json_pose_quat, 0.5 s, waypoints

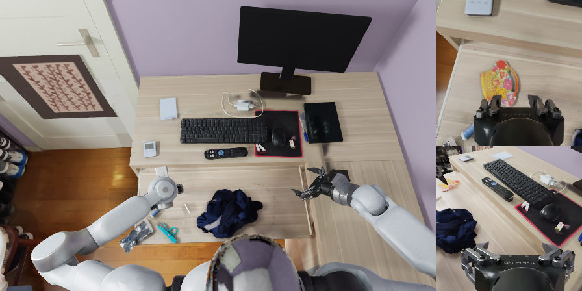R 409 -268 190, 54 50 -68, 73 -68 8, 102. L 428 236 57, 34 3 -94, 15 -99 3, 53. Camera -9 42 1314, 46 0 -89, -4 -100 -1
{"right": {"position": [0.409, -0.268, 0.190], "rotation": [0.125, -0.833, -0.382, -0.380], "gripper": 0.102}, "left": {"position": [0.428, 0.236, 0.057], "rotation": [0.000, -0.982, -0.077, -0.173], "gripper": 0.053}}

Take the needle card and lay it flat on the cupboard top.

{"right": {"rotation": [0.126, -0.833, -0.382, -0.380]}, "left": {"position": [0.441, 0.264, 0.032], "rotation": [0.025, -0.971, -0.180, -0.154], "gripper": 0.102}}
